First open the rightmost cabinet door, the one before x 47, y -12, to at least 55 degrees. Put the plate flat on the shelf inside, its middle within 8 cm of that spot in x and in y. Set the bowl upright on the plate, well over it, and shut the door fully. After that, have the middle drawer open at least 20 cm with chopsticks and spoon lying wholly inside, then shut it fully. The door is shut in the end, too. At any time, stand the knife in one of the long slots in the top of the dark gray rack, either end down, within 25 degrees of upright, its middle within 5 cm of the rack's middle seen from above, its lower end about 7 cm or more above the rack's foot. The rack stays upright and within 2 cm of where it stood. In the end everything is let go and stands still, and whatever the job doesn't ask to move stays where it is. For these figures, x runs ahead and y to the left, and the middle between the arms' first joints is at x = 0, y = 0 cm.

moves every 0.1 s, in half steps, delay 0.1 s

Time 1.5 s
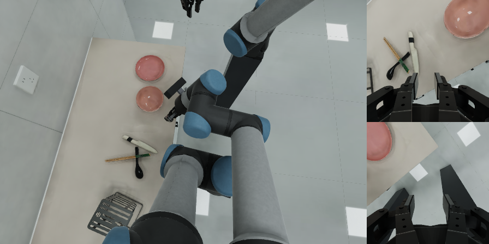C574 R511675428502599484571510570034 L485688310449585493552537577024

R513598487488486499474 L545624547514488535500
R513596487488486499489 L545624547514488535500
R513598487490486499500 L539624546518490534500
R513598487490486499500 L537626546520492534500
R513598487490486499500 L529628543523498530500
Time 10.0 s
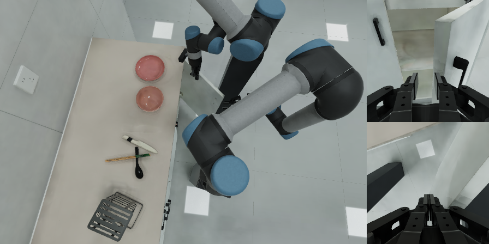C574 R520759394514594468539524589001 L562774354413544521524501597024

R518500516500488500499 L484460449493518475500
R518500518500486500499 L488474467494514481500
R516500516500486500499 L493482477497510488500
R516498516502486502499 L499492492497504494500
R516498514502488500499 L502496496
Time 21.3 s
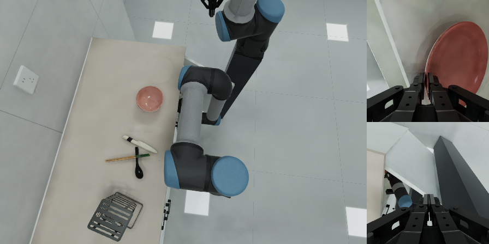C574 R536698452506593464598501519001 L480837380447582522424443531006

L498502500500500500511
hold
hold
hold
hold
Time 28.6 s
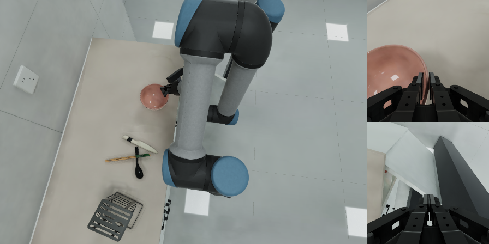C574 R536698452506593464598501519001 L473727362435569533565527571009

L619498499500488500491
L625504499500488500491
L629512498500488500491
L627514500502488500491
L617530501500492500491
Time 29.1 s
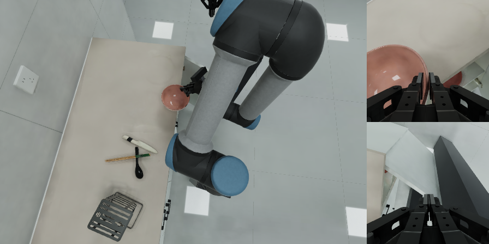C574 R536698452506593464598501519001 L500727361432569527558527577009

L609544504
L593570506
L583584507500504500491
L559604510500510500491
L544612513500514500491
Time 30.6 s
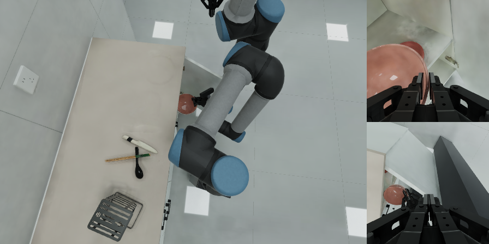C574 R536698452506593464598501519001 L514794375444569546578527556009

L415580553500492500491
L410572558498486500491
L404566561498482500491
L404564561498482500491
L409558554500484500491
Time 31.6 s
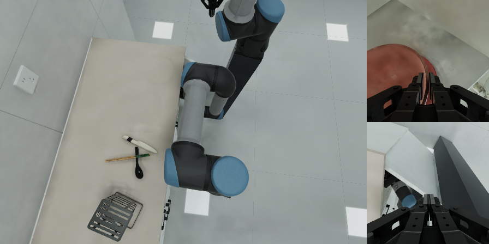C574 R536698452506593464598501519001 L477822399437568536568527568009

L477524507
L484522502
L494516499
L496510498
L498506498500500500524
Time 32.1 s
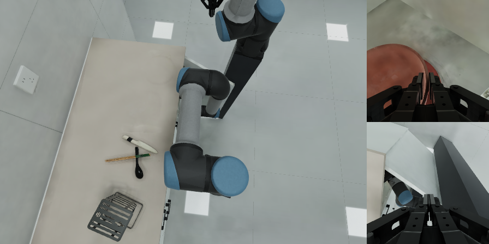C574 R536698452506593464598501519001 L472826401436568536568527568009

L498506498500500500524
L498506498500500500524
L500502498500500500513
hold
hold
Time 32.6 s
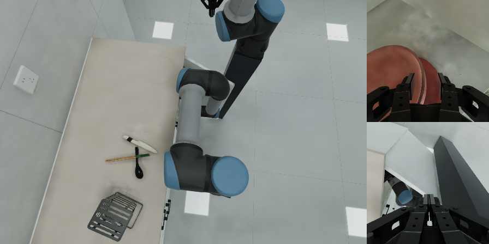C574 R536698452506593464598501519001 L472827400436568536568527568032

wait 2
L502498498
L506494497
L515484492
L521474492
L532462482
L540454476504498500500
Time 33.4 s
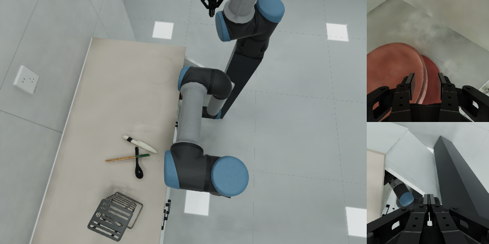C574 R536698452506593464598501519001 L475824398437568536568527568032

L552442456508494499500
L558436445514492499500
L565430427518490498485
L568426418522488496485
L571424408524486495486
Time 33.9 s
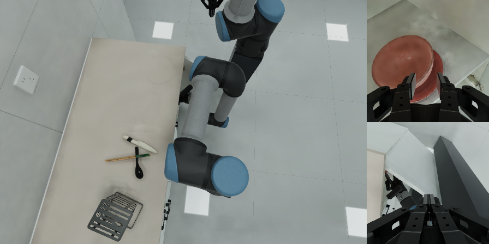C574 R536698452506593464598501519001 L487811385435566538564520574024

L573422408524486495500
L568420406519484492500
L562416407515482486500
L550410406504480477500
L542406405495478472500
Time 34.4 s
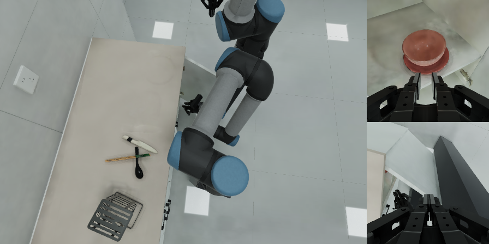C574 R536698452506593464598501519001 L501796365435564540556506583017

R500508496500496500499 L530400406484476464500
R499514492498492502499 L524398405479476458500
R498530480496478504499 L512398404477478450500
R497542472497468508499 L504402403478478448500
R496562458495454511499 L490410403480480444500
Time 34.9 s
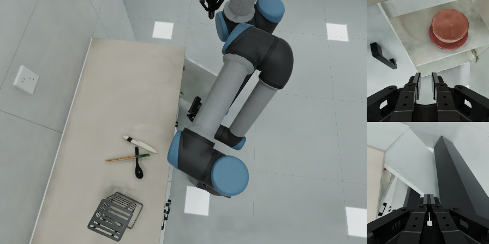C574 R536701450507593464596503527001 L507772340454587517539502592017

R495574452493446513499 L481416401480482444500
R494584444494438515499 L469422399481484440500
R494586442494434515499 L463424397483484437500
R494588442494434515499 L460430394489484437500
R494588442492434515499 L462434391491482439500
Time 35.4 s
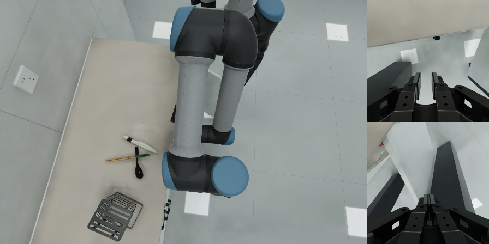C574 R534719439513593465574515566001 L502754316499600499527501596017

R494588442492438515499 L465444383498480444500
R494586444494440515499 L467448379503476449500
R495582450495450511499 L474462372510472459500
R493580456495458509499 L478470370514470466500
R494574466496474504499 L487486365522466476500
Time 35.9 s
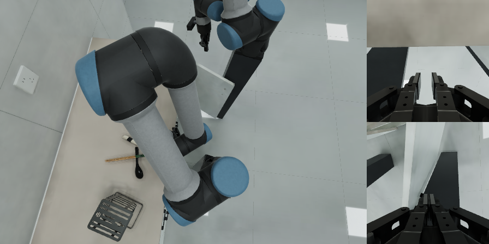C574 R533738427519593468535524591001 L494742289539592504507493599017

R493572475496482504499 L493494364524464483500
R492566483498492502499 L503504363527460493500
R492564485 L509510362528458499500
R493554489 L513520364528456503500
R495544490 L512526368527454505500
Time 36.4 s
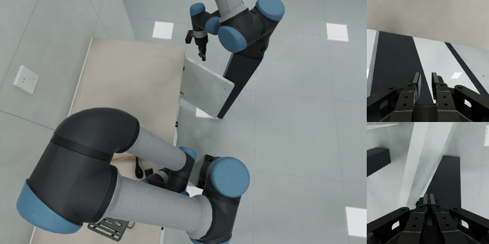C574 R531754422520593468524527593001 L493742257541584535476473593017

R495530494 L507544377523452512500
R497520494 L505556381518450514500
R497510494500502500499 L505578393510450519500
R497504490500504500499 L503588397507448523500
R495502488500506500499 L504602405503446526500
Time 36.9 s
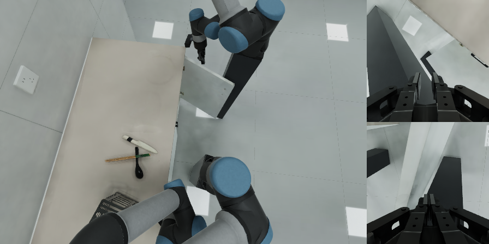C574 R530759421520593468525527593001 L495755229513580559447456573017

R497502486 L502604403503444526500
R497502486500506498499 L499608412503446524500
R497500486 L495610414503448524500
R496500484500506500499 L490616427501452524500
R494500485500506500499 L485622433498452522500
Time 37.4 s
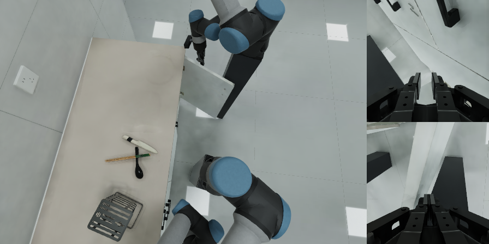C574 R529759419519593468529526592001 L494780208472577557432442545017

R494500483500508500499 L480626446498454520500
R492500481498508500499 L476630448500454518500
R490500479498510500499 L477628452500458518500
R490502479498510500499 L477626454500458518500
R489502477500510500499 L482604462500464516500
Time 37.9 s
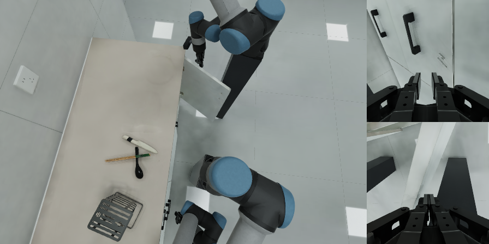C574 R527759415516593466535527590001 L489809195442571540430431521017

R489500477500510500499 L485588469499470512500
R492496481500508500499 L490556479499482508500
R495494487 L493540487501488506500
R500480496500504500499 L497514494500494502500
R502466502500506500499 L498506498
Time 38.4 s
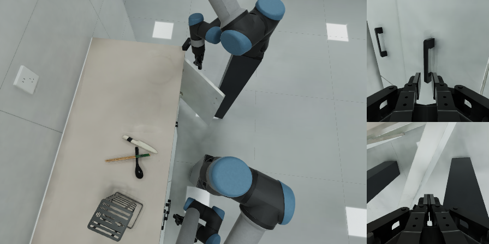C574 R525758411514593465540527588001 L486825190430566528434426509017

R512446515
R519438526
R524432534
R524434534
R519448526
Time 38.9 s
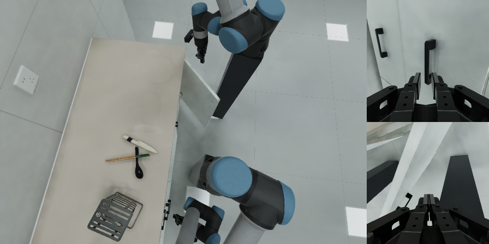C574 R528747415513593465542527587001 L486825190430566527433426508017

R514462519
R507482507
R502492504
hold
hold
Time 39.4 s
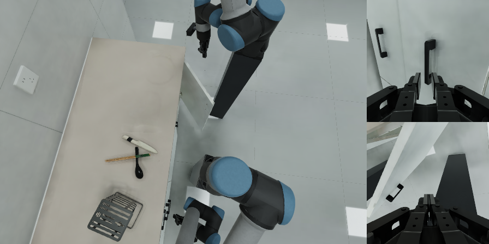C574 R531740419513593465542526587001 L486825189430566527433426508017

hold
hold
hold
hold
hold
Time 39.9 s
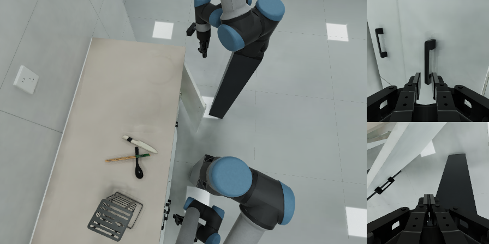C574 R531740419513593465542527587001 L486825190430566527433426508017

hold
hold
hold
hold
hold
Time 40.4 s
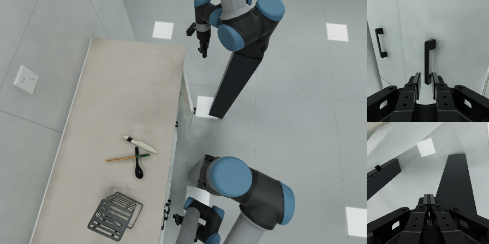C574 R531740419513593465542527587001 L486825190430566527433426508017

hold
hold
L498502500
L494506501
L486512503
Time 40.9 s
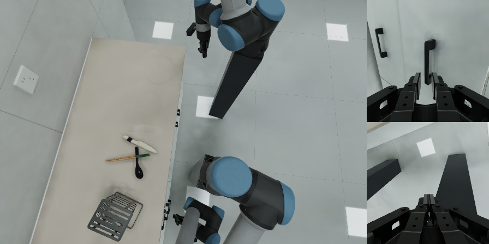C574 R531740419513593465542527587001 L486826189430566527433426508017

L483518506
L475526511
L469532511
L467534514
L469532511
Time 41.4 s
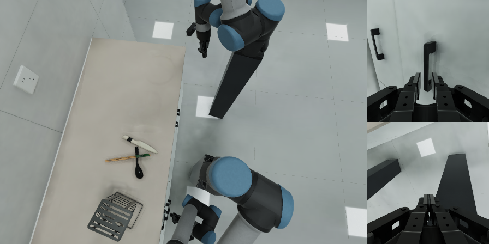C574 R531740419513593465542527587001 L480830191430566527433426508017

L475526511
L477524511
L485518508
L489516507
L494510505
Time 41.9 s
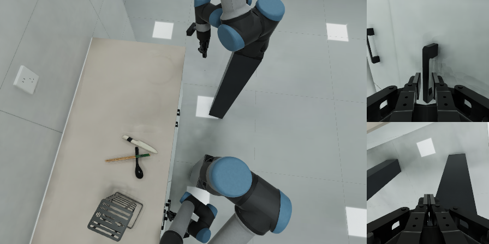C574 R531740419513593465542527587001 L475835193430566527433426508017

L494508505
L498504502
hold
hold
hold
